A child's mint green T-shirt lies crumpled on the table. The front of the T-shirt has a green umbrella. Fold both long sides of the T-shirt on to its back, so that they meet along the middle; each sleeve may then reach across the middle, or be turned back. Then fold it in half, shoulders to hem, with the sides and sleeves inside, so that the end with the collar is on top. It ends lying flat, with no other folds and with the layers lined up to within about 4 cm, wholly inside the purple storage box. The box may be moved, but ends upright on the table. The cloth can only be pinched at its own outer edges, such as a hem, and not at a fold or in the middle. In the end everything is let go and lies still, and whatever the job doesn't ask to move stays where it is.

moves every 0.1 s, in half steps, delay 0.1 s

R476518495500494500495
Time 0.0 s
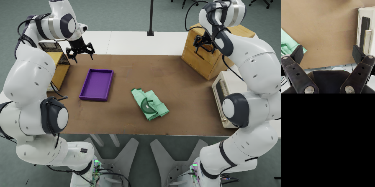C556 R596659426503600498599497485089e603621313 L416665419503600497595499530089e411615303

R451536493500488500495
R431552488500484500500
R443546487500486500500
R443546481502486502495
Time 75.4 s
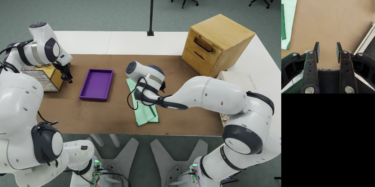C556 R535704385550585517572449546034e589618297 L395679394500600497525497403034e413616278

R573454508499498512500 L505530512508512502500
R579450509497500514500 L507532512508512502500
R564458506497500512500 L505528510506510502500
R567456508497500512500 L505530510506512502500
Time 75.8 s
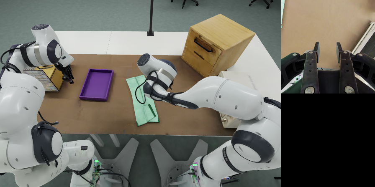C556 R547696387544588515575454547034e596617290 L396682395500600497521497402034e412616279

R569456508497500514500 L507534512506512502500
R577452511497500516500 L507540514506514502500
R563460510499498512500 L505534512506512502500
R567462510497498514500 L507546512506512502500
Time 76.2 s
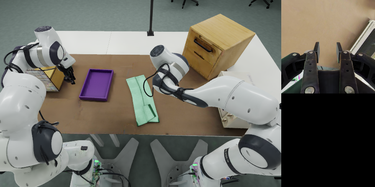C556 R557690390539591513578460548034e601616284 L397685396500600497517497401034e412616279

R569464510497498516500 L509556513506514502500
R579460511495500518500 L511568515506516502500
R565468510497500516500 L509558511506514502500
R567468510497500518500 L511568513506514502500
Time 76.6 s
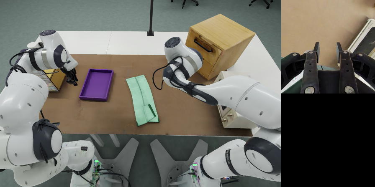C556 R566686391533594511581466548034e604616281 L398691398500600497513497401034e412615281

R569470510495500518500 L513580515506516502500
R579468513493500520500 L517594519506518502500
R563474510495500516500 L513578513506514500500
R565472512495500518500 L515580513506514500500
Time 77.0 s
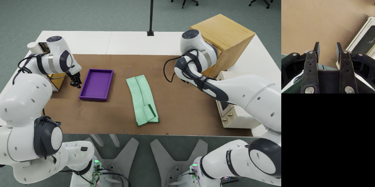C556 R577682393525597508584475548034e607616278 L400701400500600497507497400034e411615284

R565470514495500520500 L515584515508516500500
R575464517493500522500 L519594517508518500500
R563468518495500518500 L517578513506516500500
R561466516495500516500 L517582511506514500506
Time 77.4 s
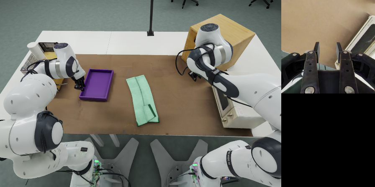C556 R589679395514599505586485548034e610617276 L402714402500600497501497400034e411615289

R559466514493500516500 L517584513506514500506
R561466512491500517500 L517590513506516500506
R553468511491500513500 L515576509506514500500
R543474509493500508500 L512570507506512500500
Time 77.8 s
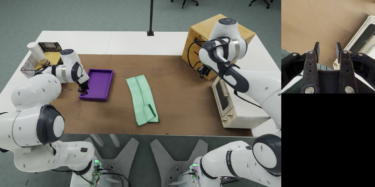C556 R596676397506600504587492548034e612617276 L404724404500600497496497400040e410615294

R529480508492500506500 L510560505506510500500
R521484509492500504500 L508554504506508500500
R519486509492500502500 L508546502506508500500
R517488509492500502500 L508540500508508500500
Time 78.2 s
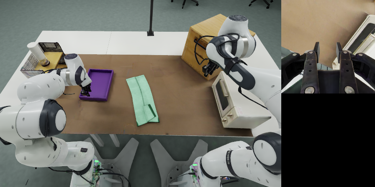C556 R601674397502600504587496548034e612617276 L405734406500600497493497400040e410615300

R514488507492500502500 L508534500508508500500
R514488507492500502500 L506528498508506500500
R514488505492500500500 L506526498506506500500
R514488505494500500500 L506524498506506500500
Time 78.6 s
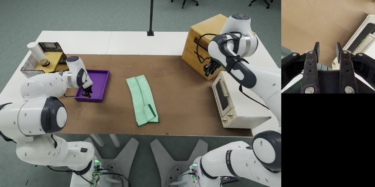C556 R602674398501600503587498549034e612617277 L405737406500600497493497400040e410615303

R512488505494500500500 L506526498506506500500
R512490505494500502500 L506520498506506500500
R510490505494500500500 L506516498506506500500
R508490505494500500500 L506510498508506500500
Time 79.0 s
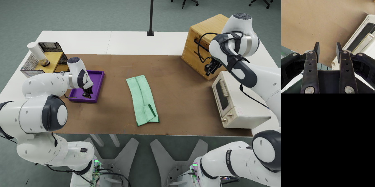C556 R603673398500600503587498549034e612617277 L405740406500600497492497400040e410615304

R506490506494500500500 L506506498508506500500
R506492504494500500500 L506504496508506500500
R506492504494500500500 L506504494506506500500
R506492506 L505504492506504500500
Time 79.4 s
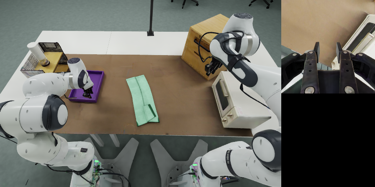C556 R603673398500600502587499549034e612617278 L406741407500600498491498400040e410615305

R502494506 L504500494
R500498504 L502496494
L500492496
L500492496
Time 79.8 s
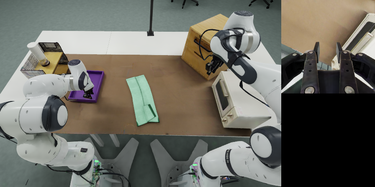C556 R604672399500600500587500549034e612617280 L406741406500600500490500401040e410615304

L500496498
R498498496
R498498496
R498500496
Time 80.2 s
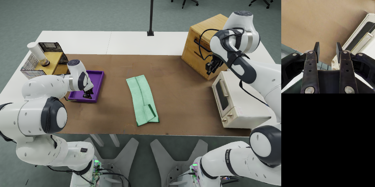C556 R604672399500600500587500549034e612617280 L406741405500600501490501401040e410615302

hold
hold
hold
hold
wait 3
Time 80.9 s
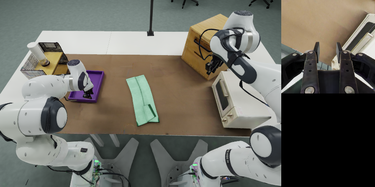C556 R604672399500600500587500549034e612617280 L406741405500600501490501401040e410615302

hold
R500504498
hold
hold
